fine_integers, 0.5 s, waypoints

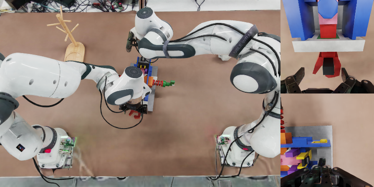R 465 -6 152, -1 -2 -100, 99 -15 -1, 0. L 125 62 122, -24 5 -97, -17 -99 -1, 85. Camera -86 22 1039, 34 0 -94, -1 -100 0
46454,-550,15182,23759,20476,-330,0,12483,6241,12169,-30777,2631,3872,8459

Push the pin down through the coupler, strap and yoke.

46650,-435,13582,23799,20519,-166,1,12104,5650,10400,-30860,2499,3935,8438
